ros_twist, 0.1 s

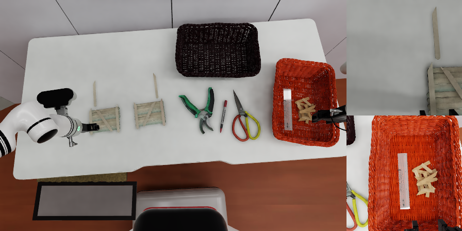R 313 -446 160, 9 -1 -100, -15 -99 0, 35. L 353 301 35, 20 2 -98, 9 -100 0, 39. Camera 146 -5 853, 28 1 -96, -5 -100 -2

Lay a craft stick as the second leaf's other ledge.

right_twist: {linear: {x: 0.000, y: 0.000, z: 0.000}, angular: {x: 0.00, y: 0.00, z: 0.00}}
right_gripper: {position: 0.034}
left_twist: {linear: {x: -0.091, y: 0.116, z: 0.181}, angular: {x: -0.01, y: -0.01, z: -0.02}}
left_gripper: {position: 0.045}
